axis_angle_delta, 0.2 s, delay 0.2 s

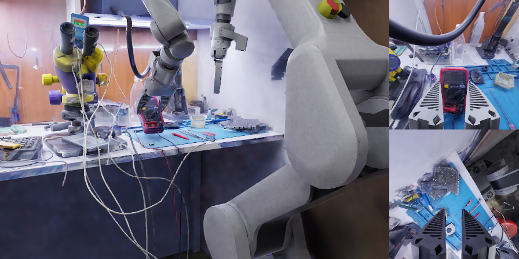R 473 -147 161, -1 10 -99, -82 57 7, 49. L 515 107 97, 72 0 -70, 0 -100 0, 78. Camera -643 540 288, 86 -46 -21, -47 -88 1

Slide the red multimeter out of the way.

right position: 0.0 0.0 0.0; gripper: 5.0
left position: 0.2 -1.6 -1.2; rotation: -0.01 -0.01 -1.00 3.1; gripper: 3.7
